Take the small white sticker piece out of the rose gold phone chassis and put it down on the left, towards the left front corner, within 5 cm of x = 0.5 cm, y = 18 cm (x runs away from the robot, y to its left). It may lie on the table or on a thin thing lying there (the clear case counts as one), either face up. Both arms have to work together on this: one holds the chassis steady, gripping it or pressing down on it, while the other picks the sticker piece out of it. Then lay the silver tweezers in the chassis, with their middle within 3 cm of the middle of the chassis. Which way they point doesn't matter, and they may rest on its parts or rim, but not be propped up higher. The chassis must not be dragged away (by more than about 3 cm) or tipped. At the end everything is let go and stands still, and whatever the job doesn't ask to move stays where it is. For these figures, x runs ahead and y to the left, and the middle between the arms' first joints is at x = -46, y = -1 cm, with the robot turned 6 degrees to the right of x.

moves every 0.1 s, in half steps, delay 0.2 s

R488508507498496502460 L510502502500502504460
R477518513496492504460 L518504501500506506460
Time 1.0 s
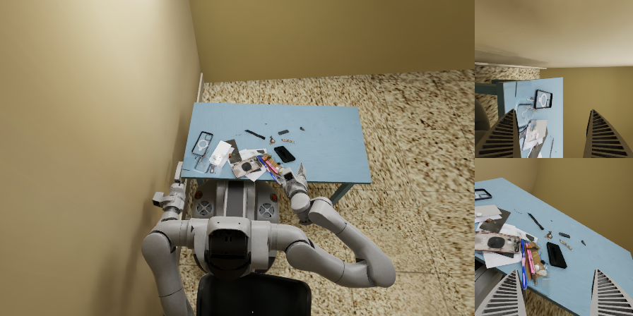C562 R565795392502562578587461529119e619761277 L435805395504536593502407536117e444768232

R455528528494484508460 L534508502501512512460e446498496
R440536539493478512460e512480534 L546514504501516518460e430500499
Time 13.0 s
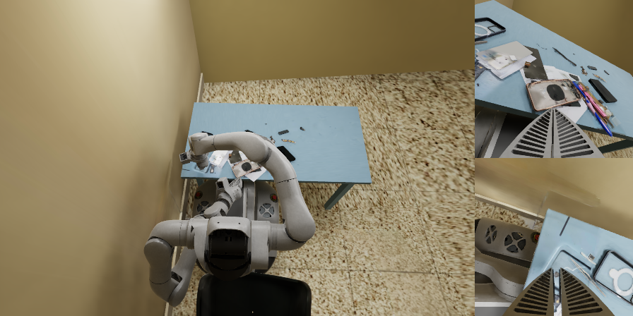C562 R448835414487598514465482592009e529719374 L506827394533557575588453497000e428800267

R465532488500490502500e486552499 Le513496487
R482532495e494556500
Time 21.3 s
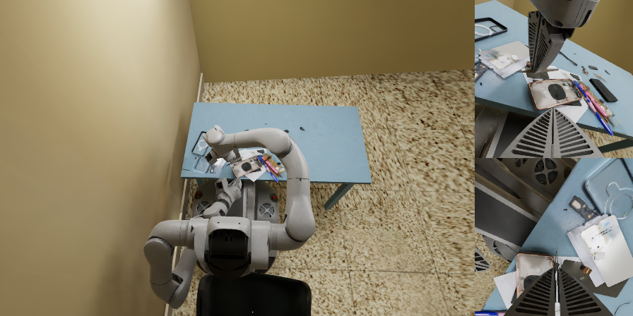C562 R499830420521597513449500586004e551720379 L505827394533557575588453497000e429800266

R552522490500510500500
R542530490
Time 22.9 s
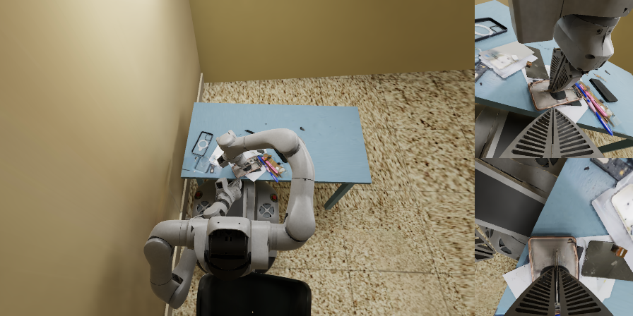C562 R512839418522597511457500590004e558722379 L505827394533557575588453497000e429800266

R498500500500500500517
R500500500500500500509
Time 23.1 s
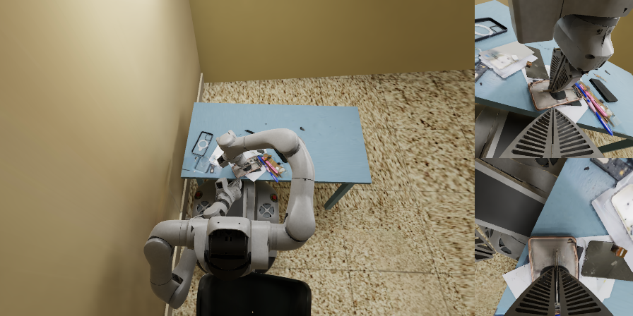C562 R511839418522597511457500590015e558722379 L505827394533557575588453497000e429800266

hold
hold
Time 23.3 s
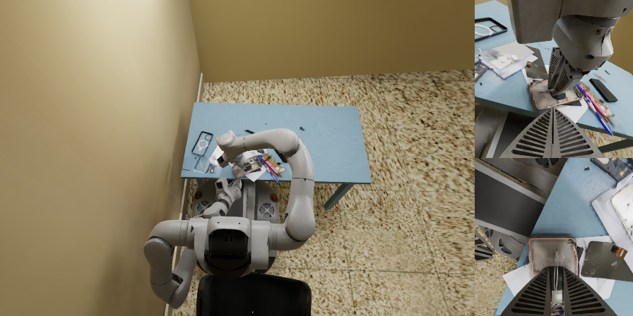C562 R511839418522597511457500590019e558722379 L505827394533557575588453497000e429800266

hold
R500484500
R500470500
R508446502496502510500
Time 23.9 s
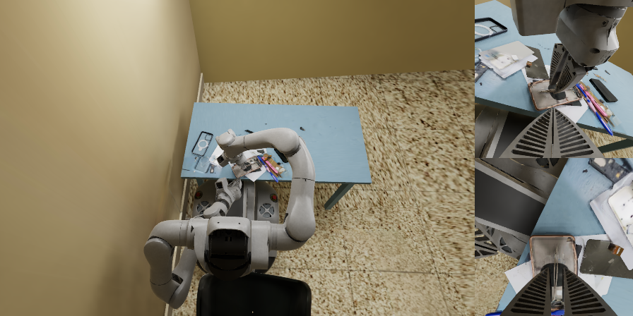C562 R512833417518598509456500590019e564717378 L505827394533557575588453497000e429800266

R566450499484510539500
R572466497486512537500
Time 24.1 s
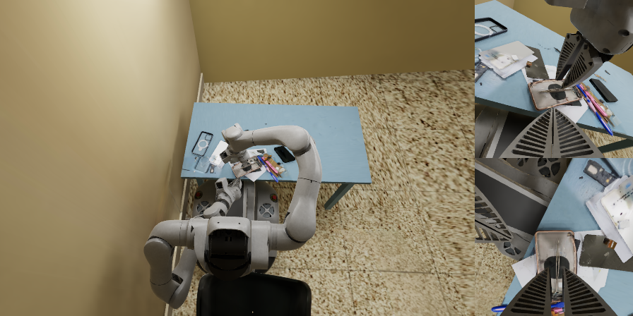C562 R516827417507600503458500591019e577715374 L505827394533557575588453497000e429800266

R566476497487510533500
R552484498489506525500
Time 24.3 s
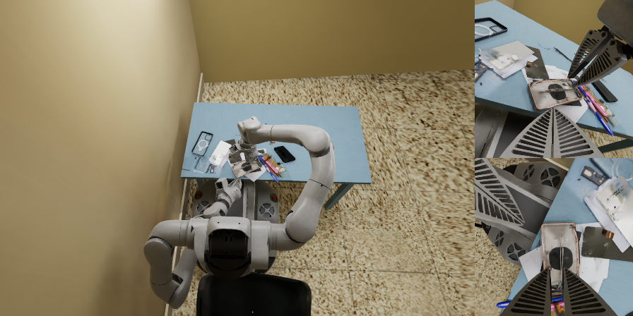C562 R522825417497600499461499592019e587715370 L505827394533557575588453497000e429800266

R544488500491506520500
R532490501495504514500
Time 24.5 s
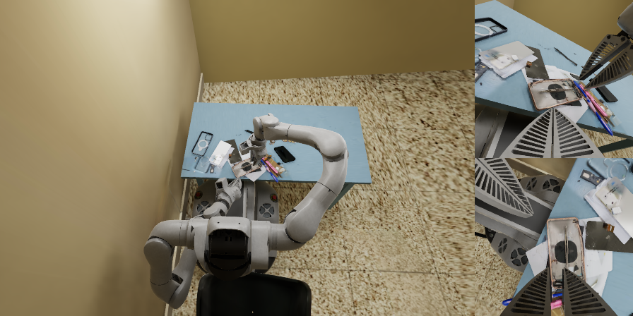C562 R527823416488599495462500593019e596716365 L505827394533557575588453497000e429800266

R524496499496504510500
R512498499496502504500e508492492
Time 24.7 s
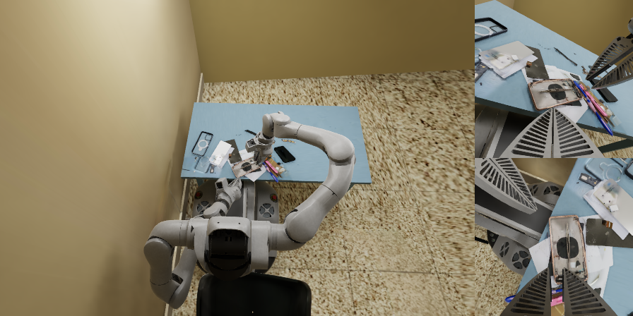C562 R530822417482598493463500593019e600718362 L505827394533557575588453497000e429800266

R508502500e500488498
R496494504
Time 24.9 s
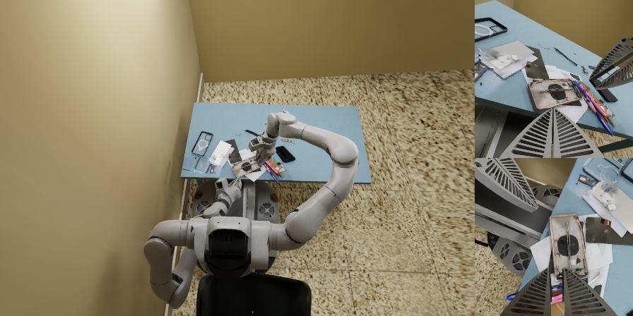C562 R532822416480598492464501593019e601718360 L505827394533557575588453497000e429800266

R498496500
hold
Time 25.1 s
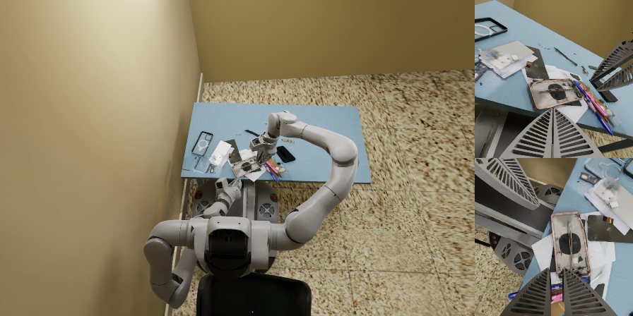C562 R532822416480598492464501593019e601717360 L505827394533557575588453497000e429800266

hold
hold
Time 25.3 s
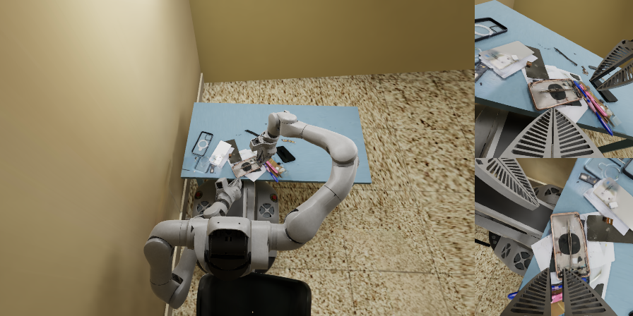C562 R532822416480598492464500593019e601717360 L505827394533557575588453497000e429800266

hold
hold
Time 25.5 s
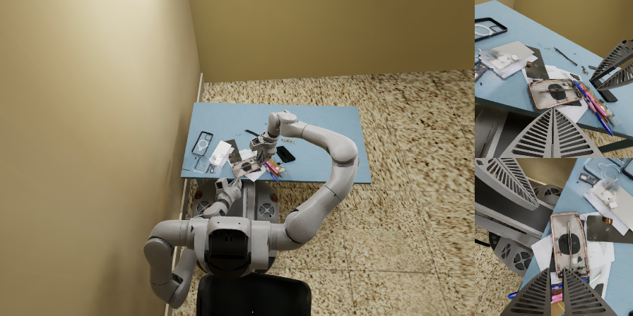C562 R532822416480598492464500593019e601717360 L505827394533557575588453497000e429800266

hold
hold
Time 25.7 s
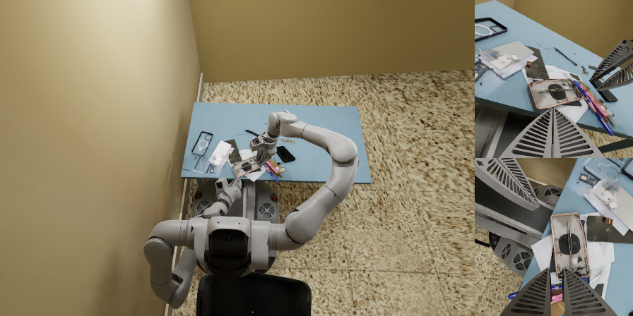C562 R532822416480598492464500593019e601717360 L505827394533557575588453497000e429800266

hold
hold
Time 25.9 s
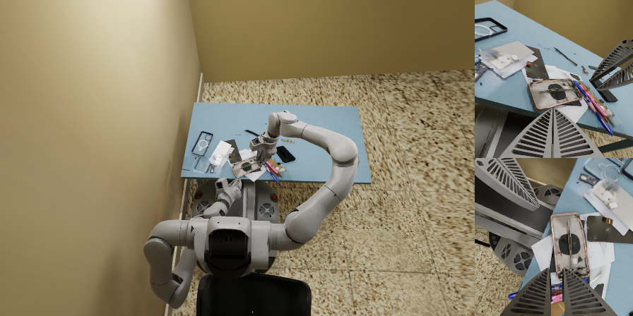C562 R532822416480598492464500593019e601717360 L505827394533557575588453497000e429800266

hold
hold
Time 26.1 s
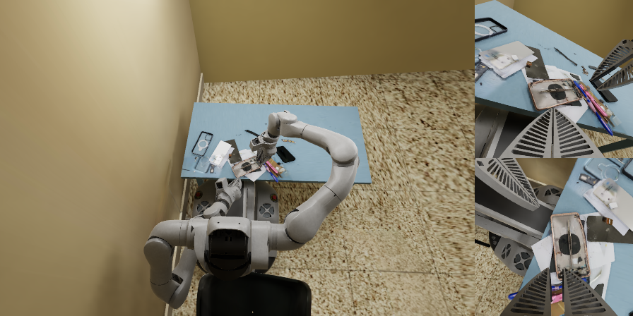C562 R532822416480598492464500593019e601717360 L505827394533557575588453497000e429800266

hold
hold
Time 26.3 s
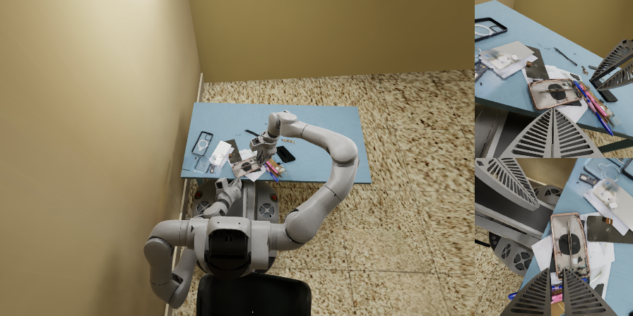C562 R532822416480598492464500593019e601717360 L505827394533557575588453497000e429800266

hold
hold
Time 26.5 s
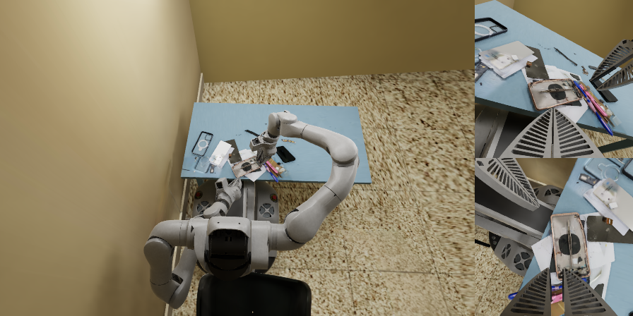C562 R532822416480598492464500593019e601717360 L505827394533557575588453497000e429800266

done
